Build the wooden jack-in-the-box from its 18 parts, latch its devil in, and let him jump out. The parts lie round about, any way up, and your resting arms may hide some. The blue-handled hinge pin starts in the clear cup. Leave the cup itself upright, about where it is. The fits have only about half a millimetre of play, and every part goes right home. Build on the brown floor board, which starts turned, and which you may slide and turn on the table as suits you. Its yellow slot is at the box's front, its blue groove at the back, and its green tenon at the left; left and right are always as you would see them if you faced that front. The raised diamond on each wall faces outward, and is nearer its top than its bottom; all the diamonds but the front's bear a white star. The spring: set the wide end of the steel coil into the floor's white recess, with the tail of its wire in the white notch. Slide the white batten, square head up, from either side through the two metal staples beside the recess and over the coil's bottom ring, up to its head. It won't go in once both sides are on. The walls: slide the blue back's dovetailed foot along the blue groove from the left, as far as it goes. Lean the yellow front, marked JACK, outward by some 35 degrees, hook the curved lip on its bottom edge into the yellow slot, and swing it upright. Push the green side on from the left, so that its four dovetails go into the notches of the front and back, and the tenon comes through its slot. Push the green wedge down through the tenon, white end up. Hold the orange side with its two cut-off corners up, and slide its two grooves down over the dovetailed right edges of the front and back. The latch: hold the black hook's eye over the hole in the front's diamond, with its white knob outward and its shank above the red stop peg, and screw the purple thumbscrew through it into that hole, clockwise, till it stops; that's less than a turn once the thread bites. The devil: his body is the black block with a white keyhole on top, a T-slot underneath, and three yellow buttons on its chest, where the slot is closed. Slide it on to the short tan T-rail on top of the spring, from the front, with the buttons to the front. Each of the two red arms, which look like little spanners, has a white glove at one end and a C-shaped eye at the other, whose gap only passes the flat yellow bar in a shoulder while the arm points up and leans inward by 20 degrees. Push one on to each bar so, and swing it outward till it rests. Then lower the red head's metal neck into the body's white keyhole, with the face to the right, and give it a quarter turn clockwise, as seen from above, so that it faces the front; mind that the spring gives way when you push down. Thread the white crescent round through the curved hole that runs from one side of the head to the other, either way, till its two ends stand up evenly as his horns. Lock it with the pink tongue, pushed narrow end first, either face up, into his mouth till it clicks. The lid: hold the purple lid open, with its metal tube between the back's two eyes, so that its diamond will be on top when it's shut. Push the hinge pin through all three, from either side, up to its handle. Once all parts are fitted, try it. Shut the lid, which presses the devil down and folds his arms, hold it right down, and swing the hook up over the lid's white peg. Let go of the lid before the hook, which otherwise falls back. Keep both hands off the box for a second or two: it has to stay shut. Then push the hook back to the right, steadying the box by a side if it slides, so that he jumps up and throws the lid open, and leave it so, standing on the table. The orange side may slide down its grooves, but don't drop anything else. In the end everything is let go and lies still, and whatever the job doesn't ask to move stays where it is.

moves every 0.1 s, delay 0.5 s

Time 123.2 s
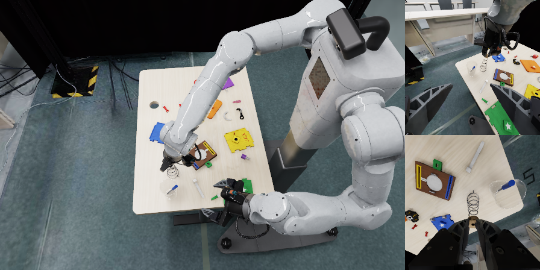C560 R464735355478597513448500415015e522641403 L501711314436566539551499586079e616696297

L505509491489507492500e477482481
L503505492493504495500e487489489
L501502497497501498500e494495496
hold
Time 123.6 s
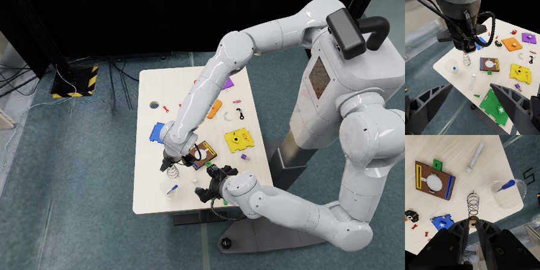C560 R464735355478597513448500415015e522641403 L500716327463582544577500564079e597691283

hold
hold
hold
R501491500 L498488496
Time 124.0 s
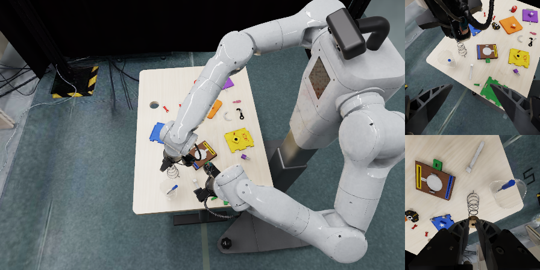C560 R464735355478597513448500415015e522641403 L502720325476590535582500557079e588685276

R501483499 L497477491501502501500
R499486498 L496482492
R499494497 L498493496
R501499498
R501499498
R501499498
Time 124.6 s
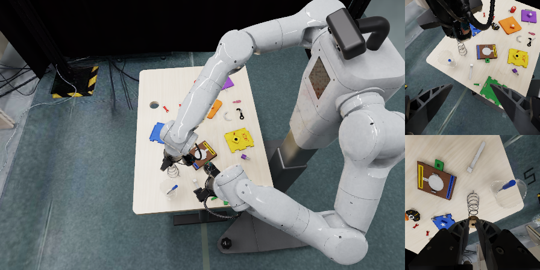C560 R464734355479597514448501415015e522640404 L502717324476590536583499556079e588684275

R501499498
R501499498
hold
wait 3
R500494500 L498488496
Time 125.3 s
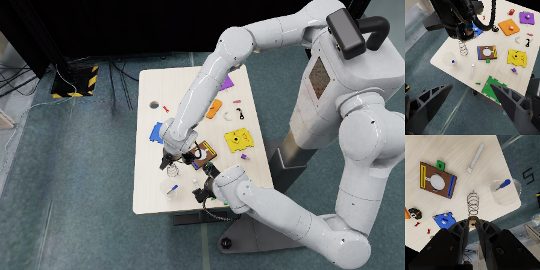C560 R464731355478597514448500415015e521638404 L501714322475590536583500555079e586681272

R500488500 L497477491501501501500
R499490500 L496482491
R499496500 L497494496
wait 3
R499500502500498500490e499499502
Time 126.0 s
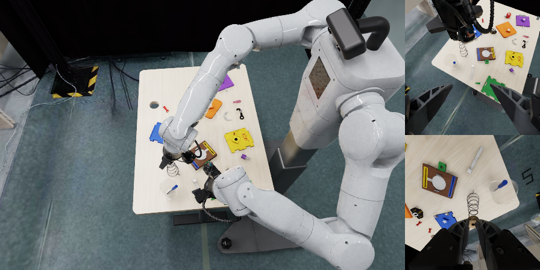C560 R464728355479597513448500415015e521637405 L501709321476589538584500554079e586678270

R497499506501494501490e498497508
R493497512502488503490e496494517
R493496516502482503490e494490526
R496494519502478503490e494487534
R501492522502474502490e496485540
R510492521502472501490e498483544
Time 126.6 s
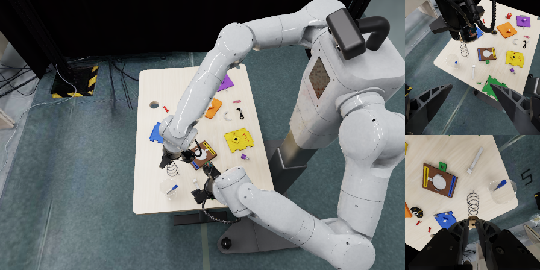C560 R464728355478597513450500413015e521636407 L501708320475589538584501554079e586677269

R519491521501471500490e501482546
R529490519501469499490e505482548
R536489520501470498490e508483548
R543489517500472497490e511485545
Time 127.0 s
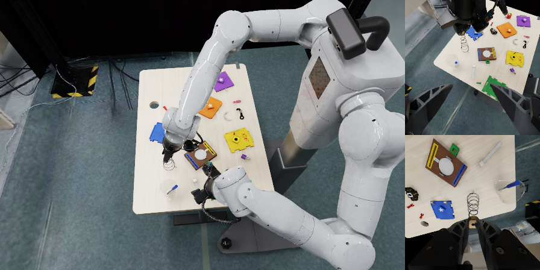C560 R462726361471595508476501403015e519632417 L501708320475589538584501554079e586678269

R545489516500474497490e513487541
R544490514500477498490e514490536
R539491512500481498490e513492530
R531494510500486498490e511494522
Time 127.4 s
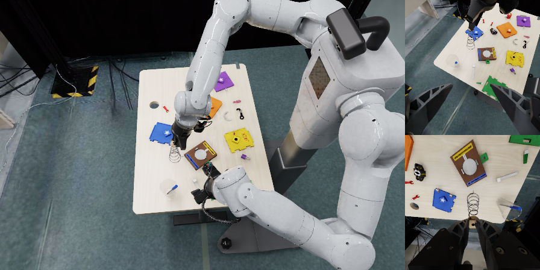C560 R470722368470595496519502402015e520625435 L501708320475589538584501554079e586678269

R519496506500492499490e507497513
R508499503e503499505
R502500501
hold
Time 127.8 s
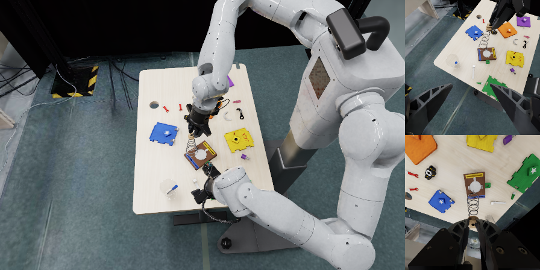C560 R488717374476596486553501415015e525621450 L501708320475589538584501554079e586678269

hold
hold
L500500501e500500500
L501502506501502499500e499500500
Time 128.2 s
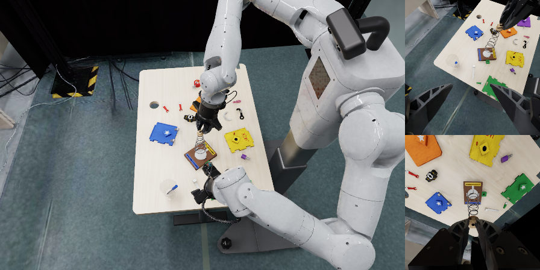C560 R495716375479596484561500421015e527620455 L501708320475589538584501554079e585678269

L503505512503503498500e497499500
L505509518505505497500e496499500
L507511522505506495500e493498500
L508513526506507494500e491497500
L509514529508508494500e490497500
L511516531508507492500e490496500
L513516532508506491500e488495500
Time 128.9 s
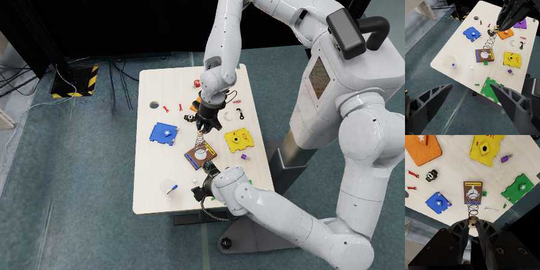C560 R495716375479596484561500421015e527620455 L501709324478588541586497552079e585677269

L514516532509506491500e488495500
L515517530510505490500e488495500
L514518528509503489500e488494500
L513518525508501488500e487493500
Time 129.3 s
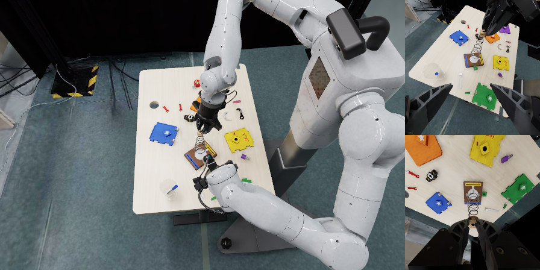C560 R495716376479596484561500421015e527620455 L505714336490585552590485542079e581676270

L512518523508499488500e488493500
L511519519507497488500e489492500
L509521515505495488500e489492499
L506522509503493488500e489491499
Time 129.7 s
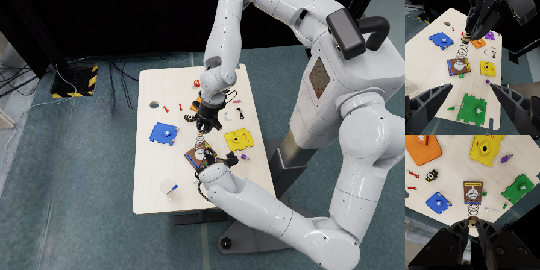C560 R495716376479596484561500421015e527620455 L510720349505576564589467532079e576675270

L503524504502491487500e490491499
L500525499501490488500e490491499
L498526495499489489500e491491499
L497525492498489490500e492492499
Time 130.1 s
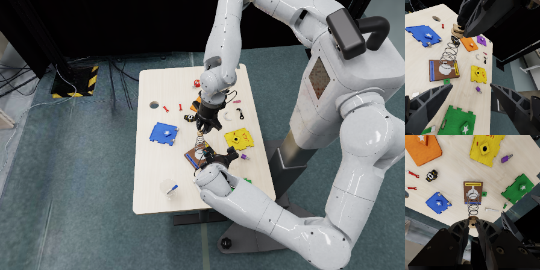C560 R495716376479596484561500421015e527620455 L515727359515566574581449529079e571672270

L496525488497489490500e493492499
L495523486496489491500e494493499
L495521486496490493500e495493499
L496518487496491495500e496494499
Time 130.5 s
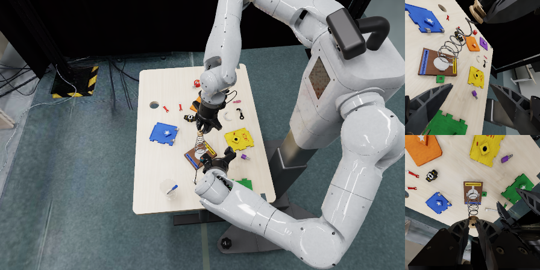C560 R495716376479596484561500421015e527620455 L515736361516560578566435537079e567668270

L496516486496493496500e497495499
L497511489497495496500e498497500
L498507493499497498500e499498500
L500502498e499499500
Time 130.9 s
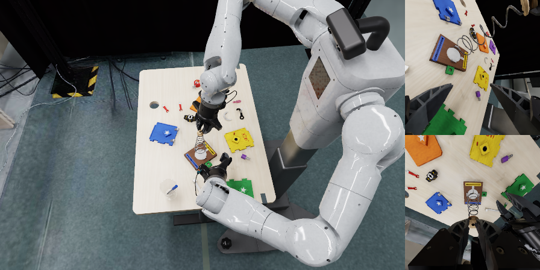C560 R495716376479596484561500421015e527620455 L513745357511561578550428549079e564666270

hold
hold
hold
hold
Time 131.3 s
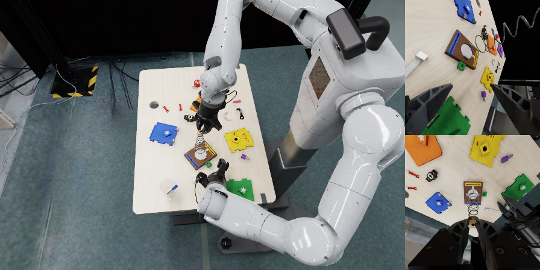C560 R495716376479596484561500421015e527620455 L512751353508564576541428557079e563664269

R500509500 L500504506500499500481
R500517500 L501508510500499500481
R501516500 L502507510500500499489
R501513500 L501506507
R500511499 L501506506
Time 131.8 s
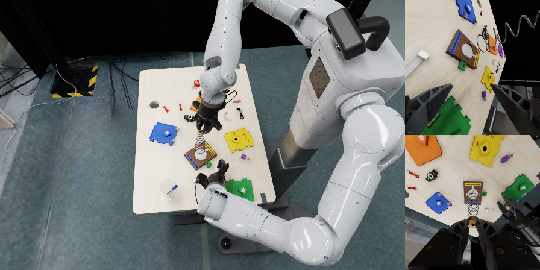C560 R495716376479596484561500421015e527620455 L512751353508564576540428557079e563664270

R501511500 L502506506
R501509499 L501505505
R500508499 L501504504
R500506499 L501504504
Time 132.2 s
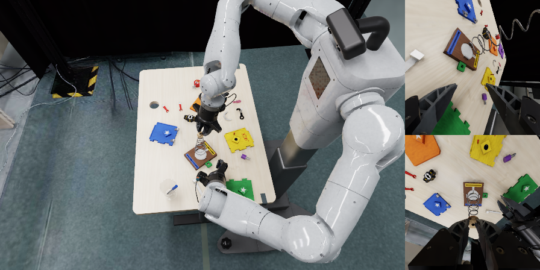C560 R494721376479596484561500421015e526622455 L512753356507564576540428557061e562665271

R500504499 L501503503
R500504499 L501502501
R500505499
R500506499
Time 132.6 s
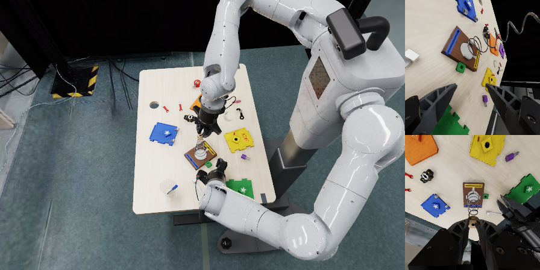C560 R495724376479596484561500421015e526624454 L512755358507564576540428557060e561667272

R500504499
hold
hold
hold
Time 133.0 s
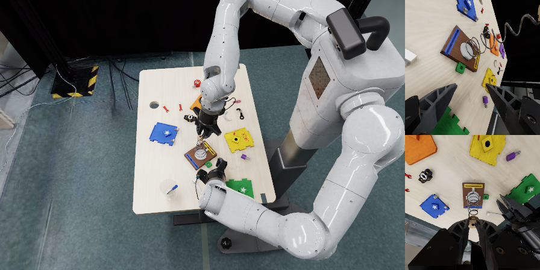C560 R495726376479596484561500421015e526625454 L512755358507564576540428557060e561667273

hold
hold
hold
hold
